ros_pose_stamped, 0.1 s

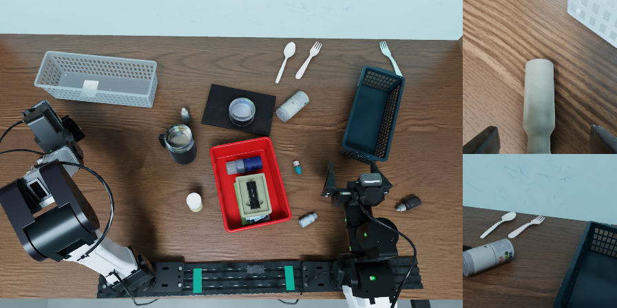R 241 -249 188, 100 -2 -4, -1 -99 11, 92. L 390 510 76, 61 47 -64, 62 -79 1, 48. Camera 4 45 891, 36 -2 -93, -1 -100 2
right_pose: {position: {x: 0.2408, y: -0.2494, z: 0.1882}, orientation: {x: 0.721, y: 0.033, z: 0.691, w: 0.045}}
right_gripper: {position: 0.0922}
left_pose: {position: {x: 0.3904, y: 0.5098, z: 0.0761}, orientation: {x: -0.855, y: -0.296, z: -0.403, w: 0.137}}
left_gripper: {position: 0.0481}

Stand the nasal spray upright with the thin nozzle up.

left_pose: {position: {x: 0.4202, y: 0.5356, z: 0.0441}, orientation: {x: -0.850, y: -0.296, z: -0.413, w: 0.137}}
left_gripper: {position: 0.0484}
